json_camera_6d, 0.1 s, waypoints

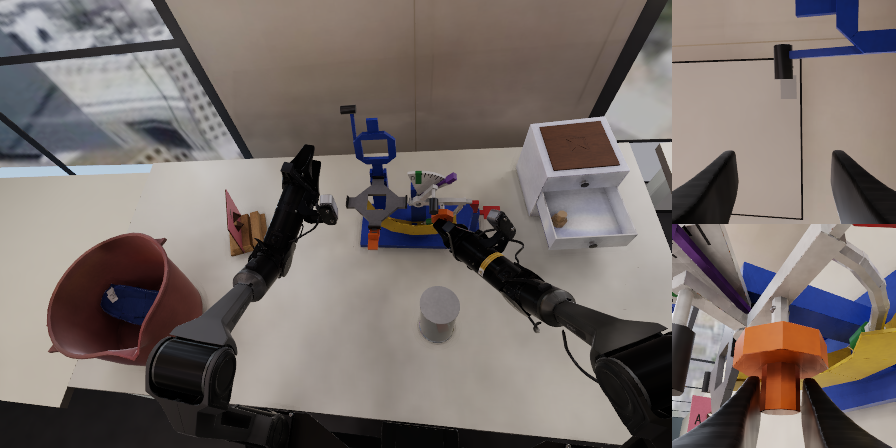R 232 8 820, -44 -50 75, 60 46 66, 19. L -49 -131 767, 31 -90 31, 18 38 91, 52. Camera 892, -18 -51 -84
{"right": {"position": [0.232, 0.008, 0.820], "rotation": [0.675, -0.732, -0.094, 0.596, 0.465, 0.655], "gripper": 0.019}, "left": {"position": [-0.049, -0.131, 0.767], "rotation": [0.932, 0.226, -0.284, 0.184, 0.379, 0.907], "gripper": 0.052}}

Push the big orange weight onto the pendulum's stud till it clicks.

{"right": {"position": [0.233, 0.001, 0.822], "rotation": [0.669, -0.737, -0.096, 0.596, 0.455, 0.661], "gripper": 0.000}, "left": {"position": [-0.049, -0.131, 0.766], "rotation": [0.933, 0.220, -0.285, 0.186, 0.384, 0.905], "gripper": 0.052}}
